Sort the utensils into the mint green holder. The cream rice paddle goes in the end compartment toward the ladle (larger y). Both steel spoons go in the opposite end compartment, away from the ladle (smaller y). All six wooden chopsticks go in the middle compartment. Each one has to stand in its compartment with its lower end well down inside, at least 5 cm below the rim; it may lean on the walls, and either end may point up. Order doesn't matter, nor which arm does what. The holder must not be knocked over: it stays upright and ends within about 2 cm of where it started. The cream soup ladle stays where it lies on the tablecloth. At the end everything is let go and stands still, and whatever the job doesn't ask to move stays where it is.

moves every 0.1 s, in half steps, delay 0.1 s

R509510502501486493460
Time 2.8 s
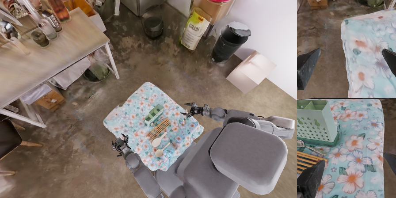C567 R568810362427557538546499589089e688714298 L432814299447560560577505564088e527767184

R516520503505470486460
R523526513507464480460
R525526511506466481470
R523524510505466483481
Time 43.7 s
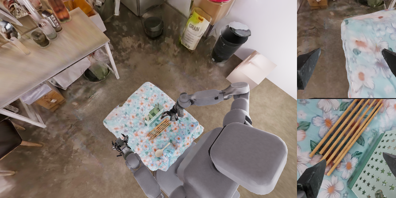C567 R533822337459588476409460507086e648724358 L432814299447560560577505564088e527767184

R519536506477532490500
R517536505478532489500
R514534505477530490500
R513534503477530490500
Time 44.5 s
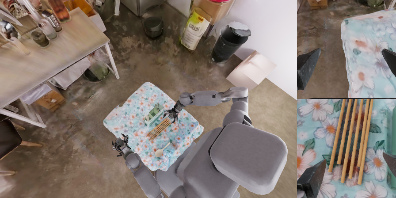C567 R537833338457583465419481555086e648730353 L432814299447560560577505564088e527767184

R506516500486518495500
R506516500484520497500
R506514502490514496500
R504514501487518497500
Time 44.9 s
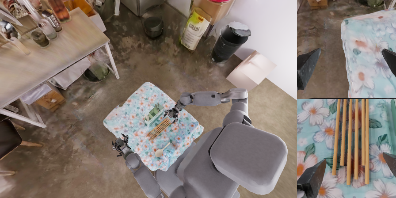C567 R538836339455581462426489566086e649732351 L432814299447560560577505564088e527767184

R501512498480528496500
R507514501486520495500
R504508501497506497500
hold
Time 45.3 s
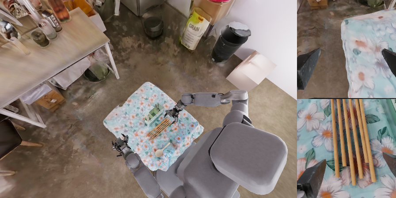C567 R538838339452578461435498576086e649734349 L432814299447560560577505564088e527767184

hold
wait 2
R494526492
R489550485
R492544485
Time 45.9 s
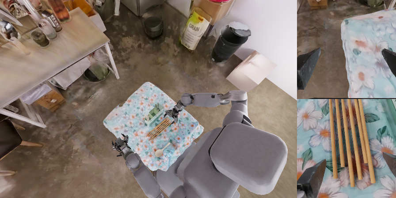C567 R537841338452579461435497576086e648735348 L432814299447560560577505564088e527767184

R498526493
R499514502
R500512500
R501504498500500500460
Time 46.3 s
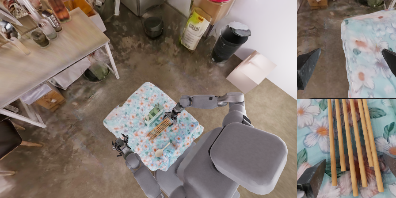C567 R536845337451578461435497576086e646739347 L432814299447560560577505564088e527767184

R504500498498500499460
R508500497498498499460
R512504495500498497460
R511506496500500497460
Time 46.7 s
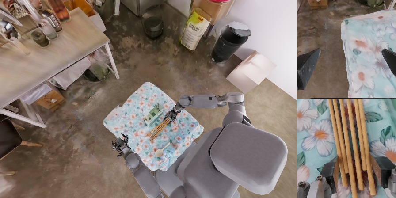C567 R535844337451578461435497576042e646739347 L432814299447560560577505564088e527767184

R511506496500500497464
R508498497500500497467
R508492497498500499468
R507452498498498499468
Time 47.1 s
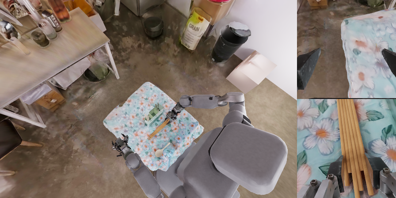C567 R535844337451578461435497576033e646738348 L432814299447560560577505564088e527767184

R504416498
R497434503
R498476499
R504500495
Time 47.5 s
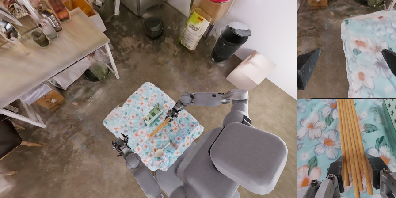C567 R536833337452578461435497576033e650732350 L432814299447560560577505564088e527767184

R503500497
R503500497
R503500497
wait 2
R499484502511490502490
R496468505524480503490
R486452507530474505490
R482448505529474507490
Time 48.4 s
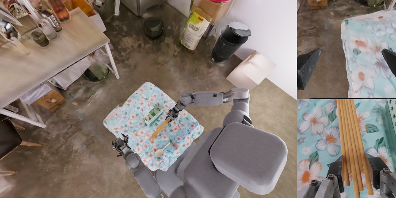C567 R536830337455582465428490568033e650730352 L432814299447560560577505564088e527767184

R481446507529474507490
R481446507529474507490
R479442508529474507490
R478440510527474505490
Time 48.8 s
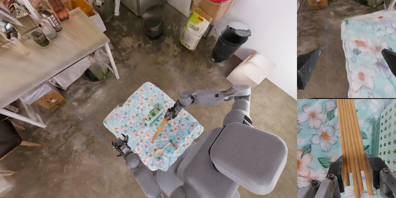C567 R533820339457587475417474550033e650725355 L432814299447560560577505564088e527767184

R474438512530474505490
R472436513530474505490
R472434510529472507490
R471432515529474507490
